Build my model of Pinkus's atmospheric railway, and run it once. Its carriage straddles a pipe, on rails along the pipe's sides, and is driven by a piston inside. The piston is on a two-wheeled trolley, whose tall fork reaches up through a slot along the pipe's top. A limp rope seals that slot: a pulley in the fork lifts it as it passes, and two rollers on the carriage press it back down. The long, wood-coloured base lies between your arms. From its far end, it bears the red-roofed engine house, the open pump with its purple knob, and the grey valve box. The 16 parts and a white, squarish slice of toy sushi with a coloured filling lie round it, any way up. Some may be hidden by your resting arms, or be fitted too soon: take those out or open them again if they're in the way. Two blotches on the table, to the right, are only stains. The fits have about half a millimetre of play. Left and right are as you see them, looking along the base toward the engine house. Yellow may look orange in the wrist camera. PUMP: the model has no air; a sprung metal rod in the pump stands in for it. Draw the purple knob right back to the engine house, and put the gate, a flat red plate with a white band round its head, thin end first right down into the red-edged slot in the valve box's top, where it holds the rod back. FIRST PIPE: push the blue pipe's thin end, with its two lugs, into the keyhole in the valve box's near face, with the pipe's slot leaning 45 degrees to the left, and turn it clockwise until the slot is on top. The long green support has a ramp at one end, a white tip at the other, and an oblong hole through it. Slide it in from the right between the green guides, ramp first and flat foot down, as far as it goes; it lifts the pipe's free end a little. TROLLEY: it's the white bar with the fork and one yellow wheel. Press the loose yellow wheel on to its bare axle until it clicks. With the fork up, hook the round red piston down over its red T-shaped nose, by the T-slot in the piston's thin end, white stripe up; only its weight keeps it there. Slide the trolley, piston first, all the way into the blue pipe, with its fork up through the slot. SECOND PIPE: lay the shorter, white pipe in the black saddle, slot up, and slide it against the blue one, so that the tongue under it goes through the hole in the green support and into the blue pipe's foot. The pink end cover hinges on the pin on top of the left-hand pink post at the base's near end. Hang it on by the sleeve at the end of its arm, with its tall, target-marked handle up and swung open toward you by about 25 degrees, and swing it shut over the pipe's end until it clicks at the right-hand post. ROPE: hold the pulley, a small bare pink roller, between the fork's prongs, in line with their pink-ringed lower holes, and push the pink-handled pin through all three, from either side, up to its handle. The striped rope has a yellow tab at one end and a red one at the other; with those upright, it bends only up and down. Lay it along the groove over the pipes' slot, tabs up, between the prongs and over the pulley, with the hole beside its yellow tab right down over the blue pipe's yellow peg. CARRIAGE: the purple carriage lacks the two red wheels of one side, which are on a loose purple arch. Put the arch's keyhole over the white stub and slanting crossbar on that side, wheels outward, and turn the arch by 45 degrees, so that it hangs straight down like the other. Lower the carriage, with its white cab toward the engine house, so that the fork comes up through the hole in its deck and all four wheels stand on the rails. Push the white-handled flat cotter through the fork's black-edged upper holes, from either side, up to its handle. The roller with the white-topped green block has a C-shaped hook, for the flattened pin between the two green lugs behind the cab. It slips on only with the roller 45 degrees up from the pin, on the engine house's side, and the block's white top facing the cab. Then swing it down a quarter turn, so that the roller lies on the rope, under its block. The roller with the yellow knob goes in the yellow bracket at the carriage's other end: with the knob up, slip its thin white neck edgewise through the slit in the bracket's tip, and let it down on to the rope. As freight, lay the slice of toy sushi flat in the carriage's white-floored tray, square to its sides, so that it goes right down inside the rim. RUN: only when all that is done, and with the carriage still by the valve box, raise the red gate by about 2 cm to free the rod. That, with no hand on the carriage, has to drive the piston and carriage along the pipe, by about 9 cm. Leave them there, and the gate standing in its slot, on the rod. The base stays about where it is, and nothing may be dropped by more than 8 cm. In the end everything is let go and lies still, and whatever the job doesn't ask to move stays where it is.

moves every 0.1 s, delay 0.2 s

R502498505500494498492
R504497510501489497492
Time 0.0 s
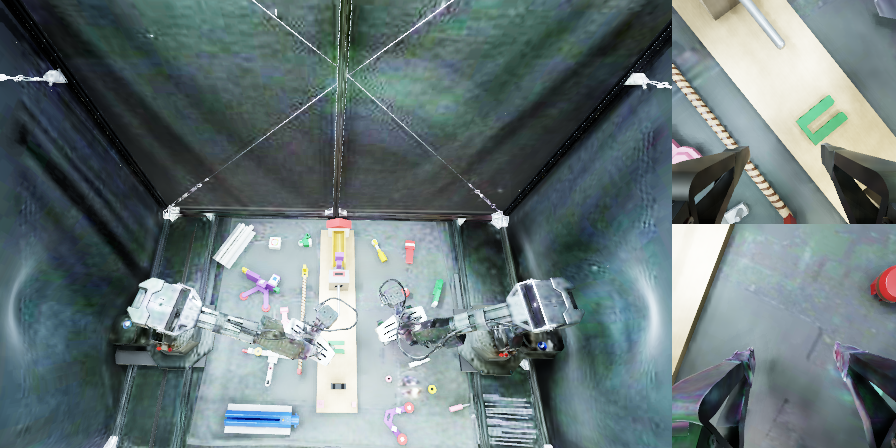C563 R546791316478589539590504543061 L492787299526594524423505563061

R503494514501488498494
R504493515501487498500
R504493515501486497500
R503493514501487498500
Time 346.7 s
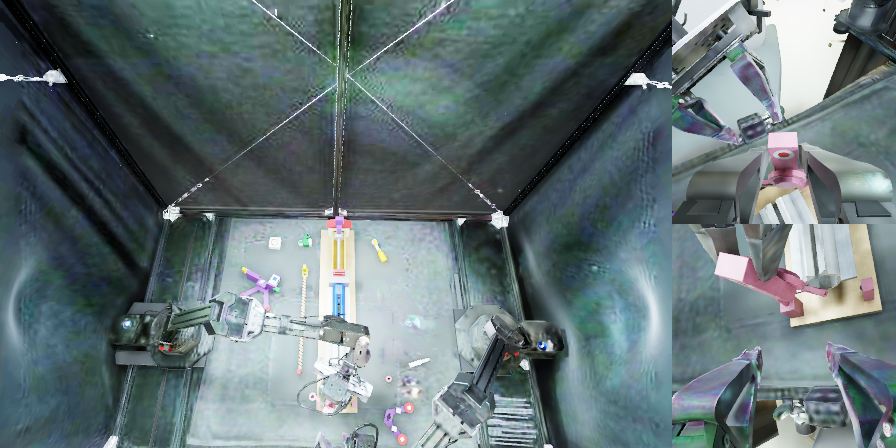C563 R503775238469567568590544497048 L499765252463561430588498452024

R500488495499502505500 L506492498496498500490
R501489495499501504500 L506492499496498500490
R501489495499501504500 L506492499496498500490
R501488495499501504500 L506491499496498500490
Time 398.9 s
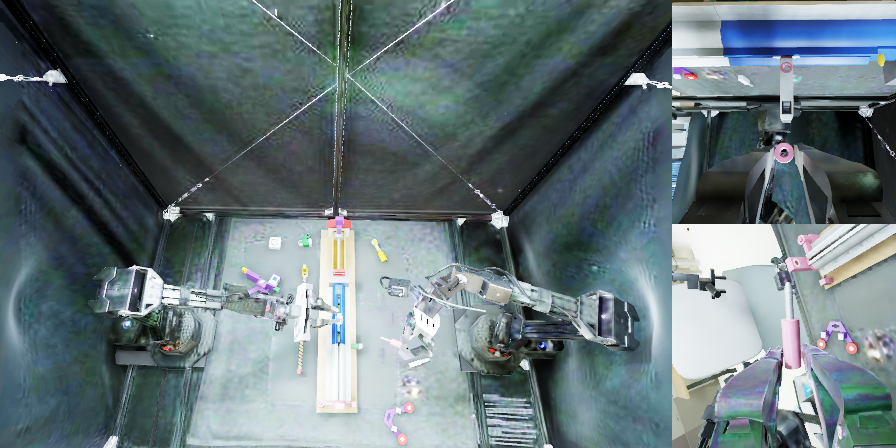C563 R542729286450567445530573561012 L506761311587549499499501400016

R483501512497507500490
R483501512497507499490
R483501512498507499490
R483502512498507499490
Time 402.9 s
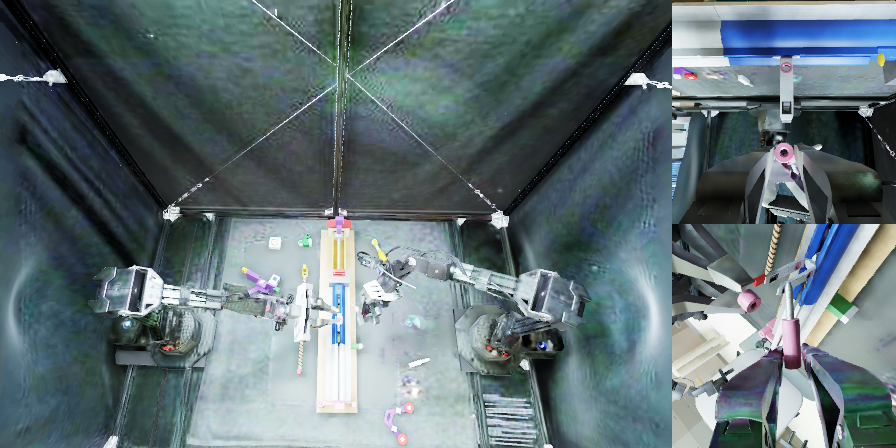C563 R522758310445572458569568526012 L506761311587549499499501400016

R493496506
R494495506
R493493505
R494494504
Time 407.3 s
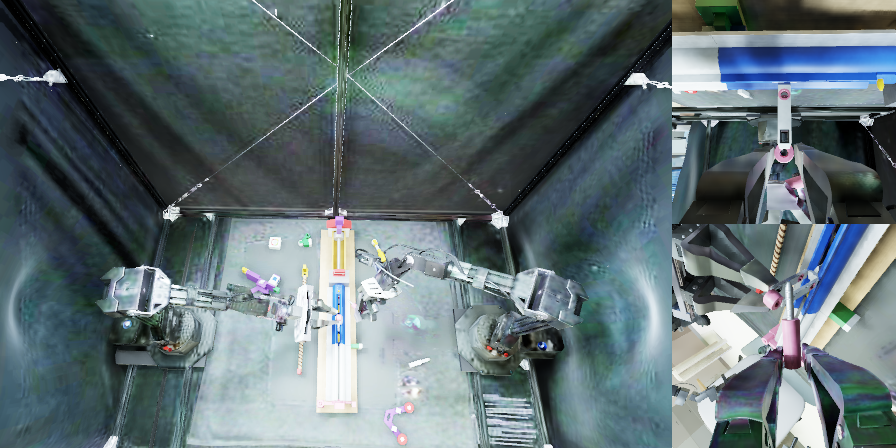C563 R521758312443572459568568525012 L506767311585552499498501400016

L500505500
L500509500
L500514501
L501515501
L501515501
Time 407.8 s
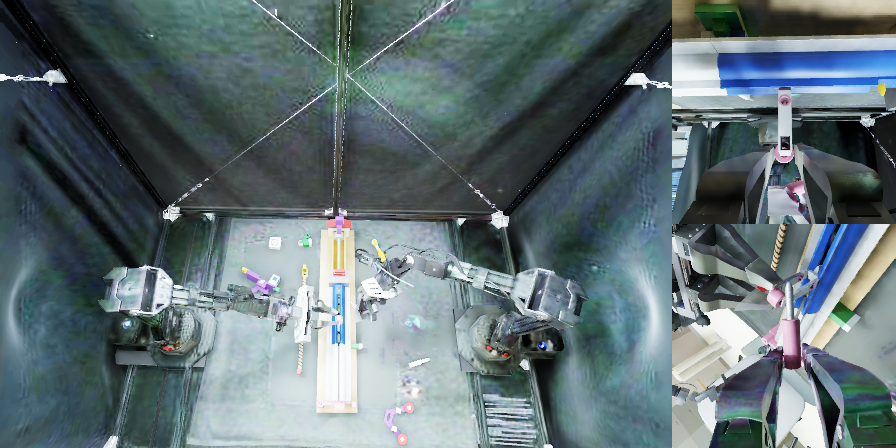C563 R521758312443572459568568525012 L506770311586552499498501400016

L500515501
L500513501
L500512501
L500510501
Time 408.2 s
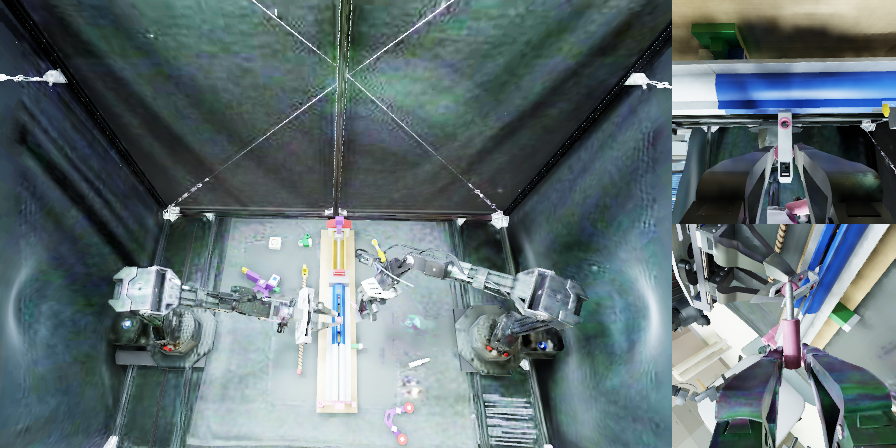C563 R521758312443572459568568525012 L506775311585552499498501400016

L500509501
L500509501
L499509501
L499507500
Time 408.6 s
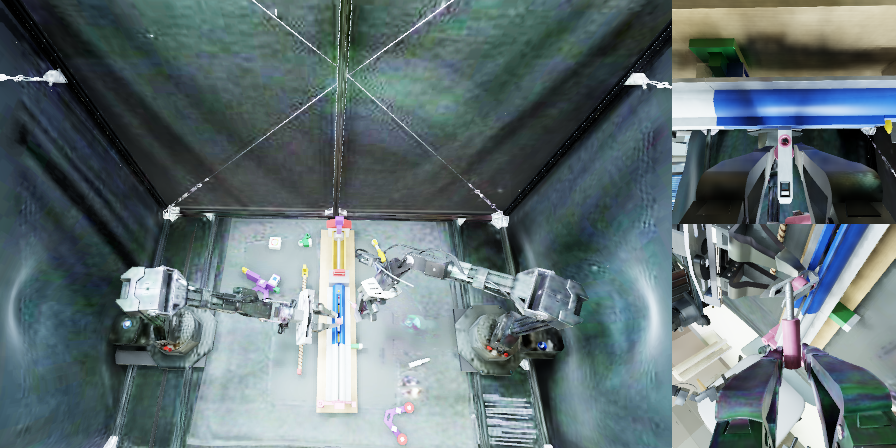C563 R521758312443572459568568525012 L506778311586552499498501400016

L500504501
hold
hold
hold
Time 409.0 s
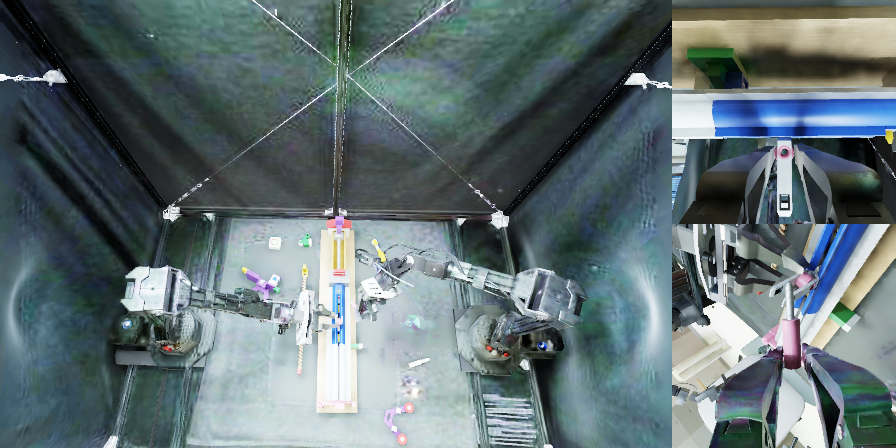C563 R521758312443572459568568525012 L506781311585552499498501400016

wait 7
R501504499504495499490
R502509498510489499490
R503512498513485499490
R503513497514483498490
R504513497515483498490
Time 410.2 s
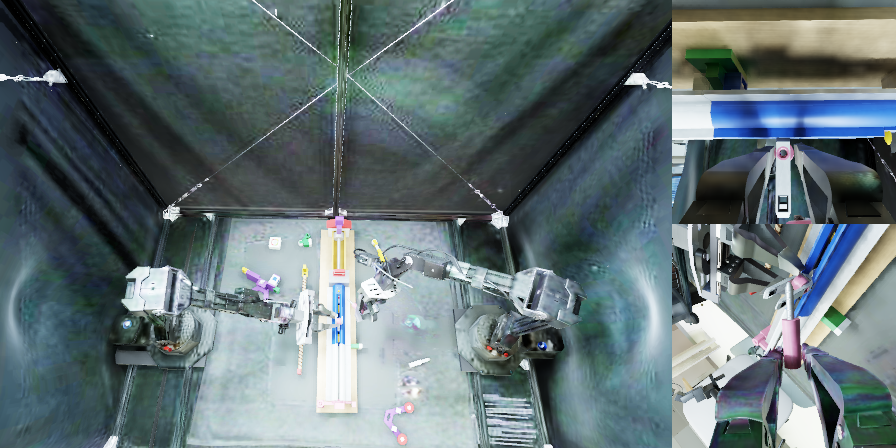C563 R521759313446575461567566534012 L506781312585552499498501400016

R504514497515484498490
R503514497515484498490
R502513498515484499490
R502513498515483499490
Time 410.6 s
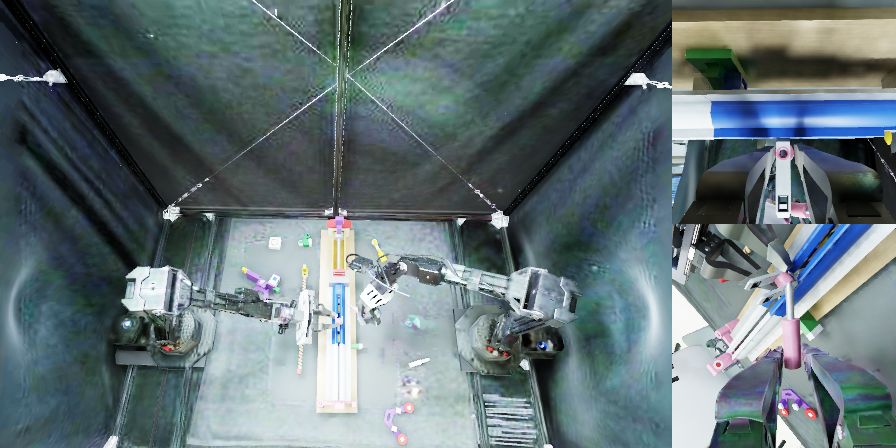C563 R523764312456582464559556557012 L506781312585552499498501400016

R503514499515483499490
R503513499515484499490
R502513498515485499490
R501509498510489499490
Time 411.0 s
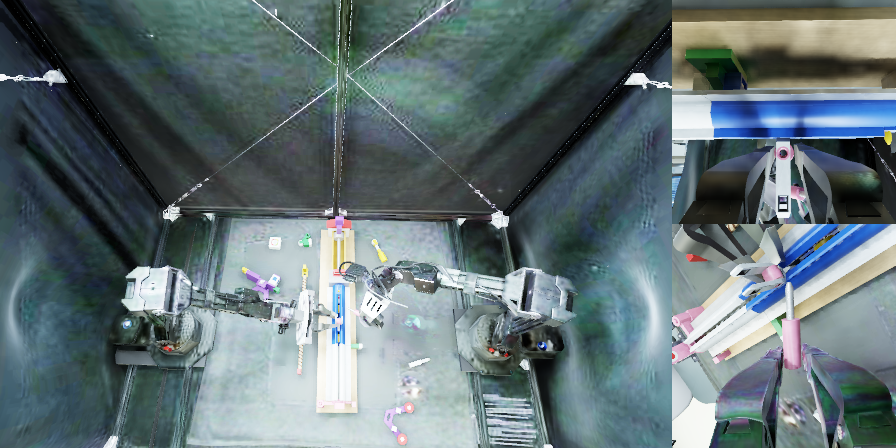C563 R524769312464589471547544577012 L506781312585552499498501400016

R501508499509490499490
R502509500509490499490
R502509499510490499490
R501508498510490499490
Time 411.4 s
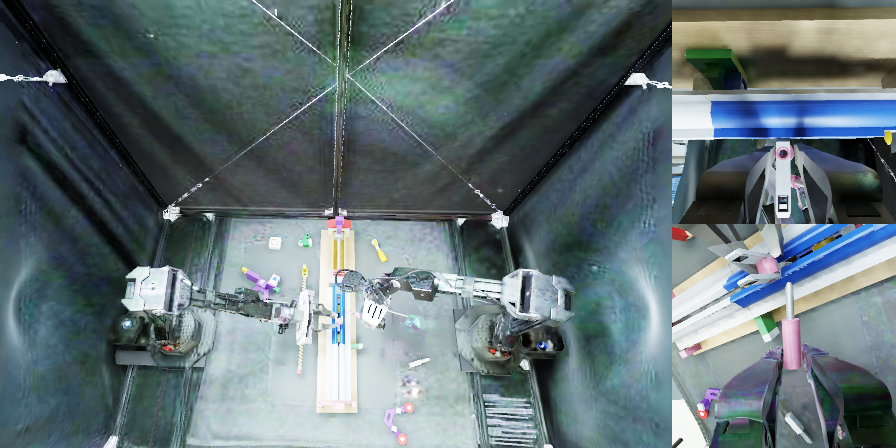C563 R525772312469592478536533588012 L506781312585552499498501400016

R502509498509490499490
R503509499508491499490
R503509499507492499490
R504509498506493499490
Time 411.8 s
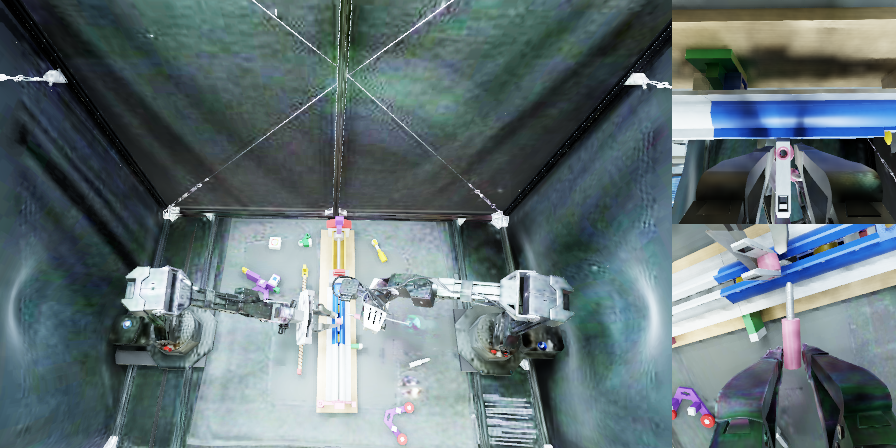C563 R525774311471595485525522594012 L506781312585552499498501400016

R505510497506493498490
R505510497506493498490
R505510497507493498490
R505510498506493498490
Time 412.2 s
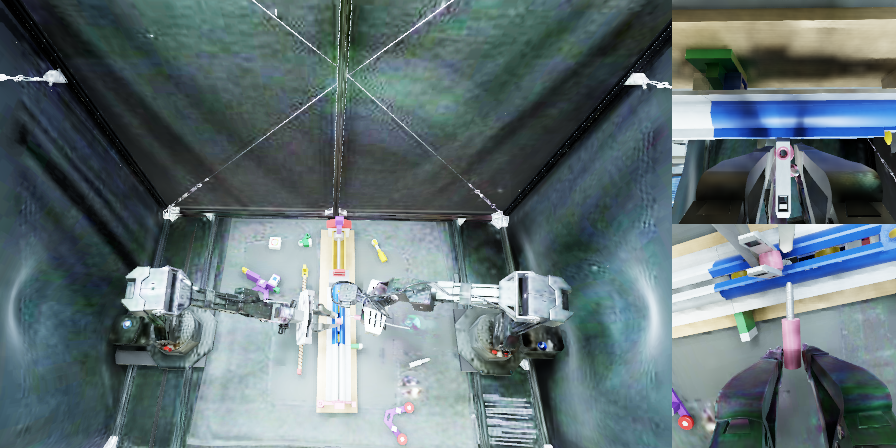C563 R525775312472596490517515597012 L506781312585552499498501400016

R505510498506493498490
R505510498506494498490
R505510497506493498490
R505510497506493498490
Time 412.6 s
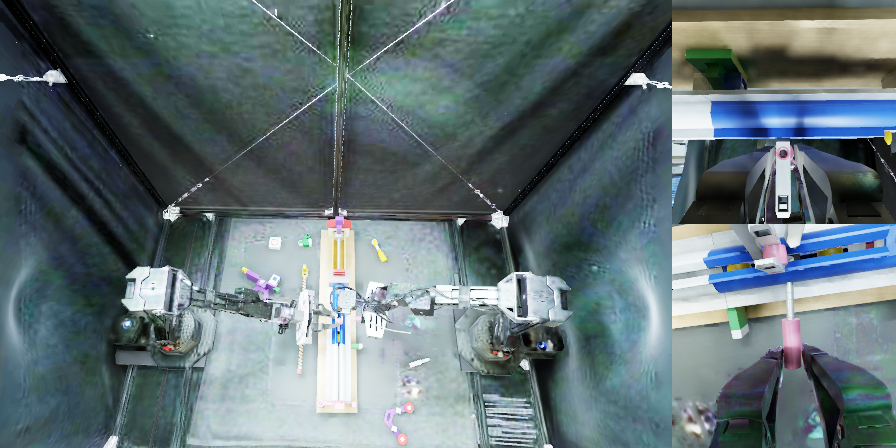C563 R526777312474596495509508599012 L506781312585552499498501400016

R505509498506494498490
R505508498504496499490
R505506498502498499490
R504505498
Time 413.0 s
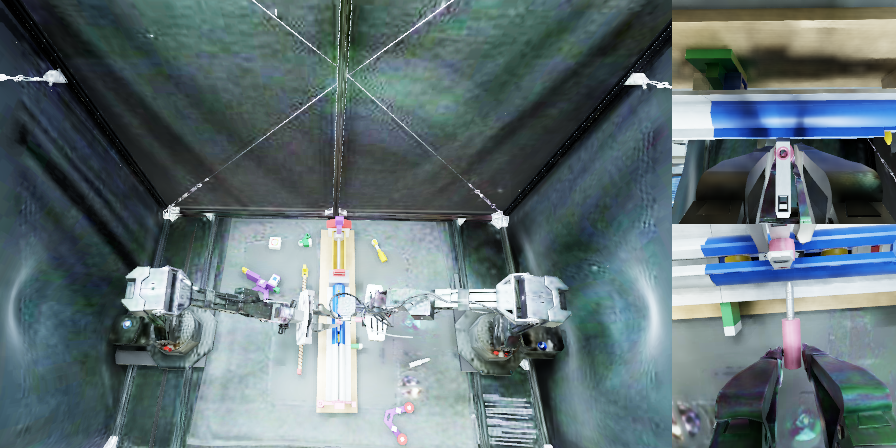C563 R526779311475597499502501600012 L506781312585552499498501400016

R504504499
R504504498
R504504498
R502503498
